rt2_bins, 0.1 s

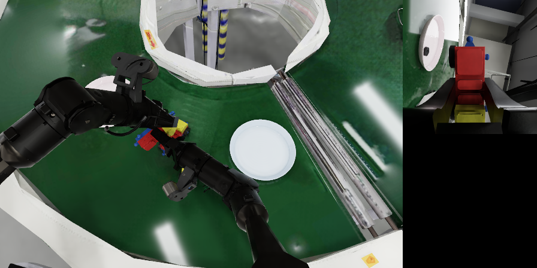R 409 67 149, 37 92 -8, -17 15 97, 31. L 437 66 210, 53 -18 -83, 13 98 -14, 27. Camera 168 -115 748, 41 13 -90, 27 -96 -1

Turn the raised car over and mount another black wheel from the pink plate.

0 128 128 128 128 128 128 255 128 128 126 128 129 128 255
